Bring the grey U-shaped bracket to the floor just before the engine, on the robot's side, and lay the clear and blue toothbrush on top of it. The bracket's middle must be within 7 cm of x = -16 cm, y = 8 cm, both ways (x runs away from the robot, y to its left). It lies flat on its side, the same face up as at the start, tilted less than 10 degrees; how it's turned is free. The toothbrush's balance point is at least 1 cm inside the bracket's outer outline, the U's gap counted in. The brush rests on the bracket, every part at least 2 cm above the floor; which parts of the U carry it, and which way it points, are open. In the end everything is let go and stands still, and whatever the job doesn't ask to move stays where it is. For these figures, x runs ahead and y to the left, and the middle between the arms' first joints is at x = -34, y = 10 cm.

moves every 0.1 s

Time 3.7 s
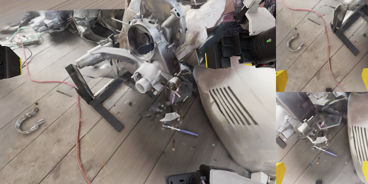C558 R561565317496590543600501508094 L424564302496589545599498513094

R501512495499495499493 L492513501498500500500
R501524490497491498493 L484526501496499500500
R501533485497487497490 L478536502495500499491
R500531485499484497493 L476537503496500499491
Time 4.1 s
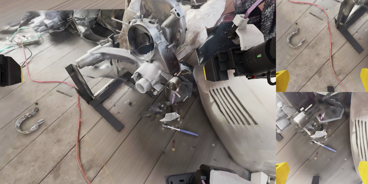C558 R562575313495593537599500514083 L420573301495592539599498516088

R499528486500482497500 L476535506497501500495
R499527488501481497493 L477536508497502500495
R499529488500481497493 L477537508497502499495
R499531488500481497500 L476537507497502499500
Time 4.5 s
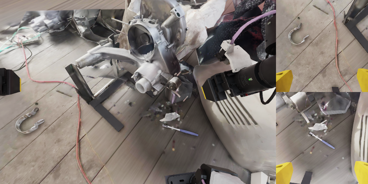C558 R563586308492594532596498529075 L412586302496594534599499517082

R498520492501484498500 L483526506498502499500
R498519492501484498493 L483526506498503500495
R498522491501484498493 L481528506498502500495
R498530486499482498500 L478536504496501499500
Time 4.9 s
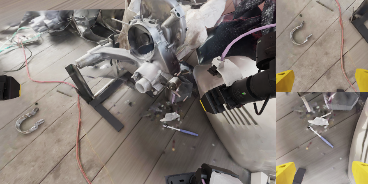C558 R563595304491595528591496542069 L406595303496595530599499517077

R498522489500486499500 L483529503497501498500
R498521491500485499492 L482529503497502499495
R498523491501484499492 L481530503497502499495
R498530486499482498500 L477537503496501499500
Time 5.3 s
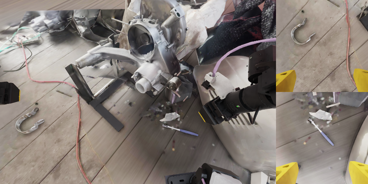C558 R563605300489596524585496553062 L400604304496596527599499517073

R497522489499486499500 L483531501496501499500
R498522491500485499493 L483530501496501499494
R499525492500485498493 L480530501496501500494
R499533488498483498500 L476537501495500499500
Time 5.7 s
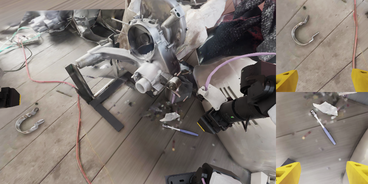C558 R563614296488597520577496564055 L394614306497597523598499517068

R498524491499486499500 L482531499495500499500
R500524494499486498493 L482532498495500499495
R501527495499485498493 L481532499495501500495
R501536492496484497500 L477538499494500499500
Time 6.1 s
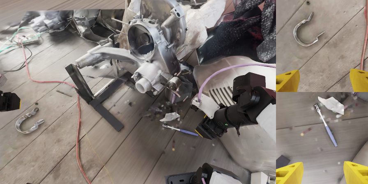C558 R563623294488598517568496574049 L389624306498598518598499518063

R501528493497487498500 L481531498494500499500
R502528497497486497495 L480528499495500500500
R503529500498485497495 L476526502496501501500
R503537498496484497500 L472531504496500501500
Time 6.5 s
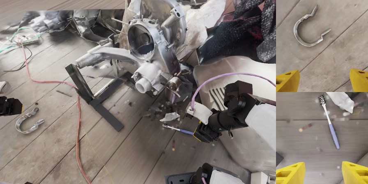C558 R564633292488599512558497582045 L383635306499599512598499519063

R502528497497487497500 L478526502496500500500
R502527502498487497500 L479527500495500500500
R503529507499486496500 L477527501495500500500
R501537507496483497500 L473533502494500500500
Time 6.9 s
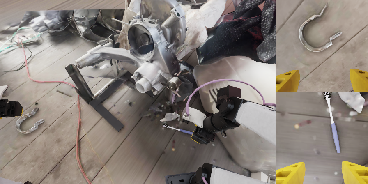C558 R565643293489599507548499588045 L377645307499600508598500519063

R500529504497486497500 L480528499495500499500
R501524508499488497500 L483526497495500499500
R501520511500490497500 L484522497495500499500
R500522509498491498500 L482522499496500499500
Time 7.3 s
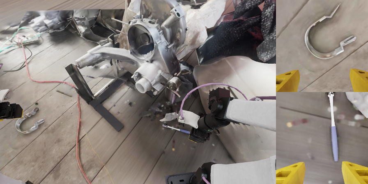C558 R565652295491600504539500592045 L371653308498600505598501520063

R499520507498492499500 L485523497495500499500
R500513508499494499500 L490518495495500498500
R500510509500495499500 L492515495496500498500
R500508509500496500500 L493512496497500498500
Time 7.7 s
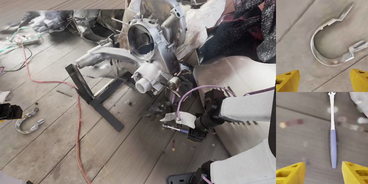C558 R565657297492600503535500594045 L368659309498600503598501520063

R499507507499497500500 L494511495497500498500
R498507505 L494512495496500498500
R498507505 L495512495496500498500
R498507504 L495512495496500498500
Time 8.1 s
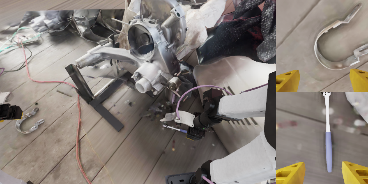C558 R565659299493600504534499594045 L366661309498600502598502520063

R498507503 L496511493496500497500
R498504501 L498509493497500497500
R497502499 L499506493497500497500
R497501498 L501505493497500497500
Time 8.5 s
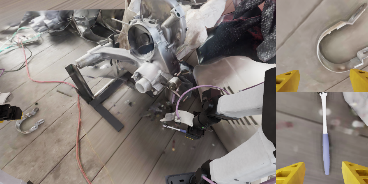C558 R566661300493600504533498594044 L364662309498600501598502520063

R497501497497499501500 L502504493497500497500
R497501497497499501500 L502505493497500497500
R497501496497499501500 L502505493497500497500
R497501496497499501500 L502505493497500497500
R497501496497499501500 L502505493497500497500
R497501496496499501500 L502505493497500497500
R497501495496499501500 L502504493497500497500
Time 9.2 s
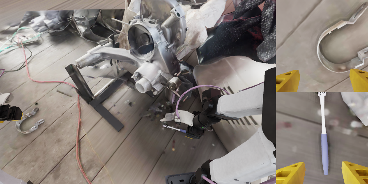C558 R566661301493600505533498594044 L364663309498600500598501520063

R497501495496499501500 L502502494497500498500
R497501495496499501500 L502500497
R497501495496499501500 L502500499
R497501495496499501500
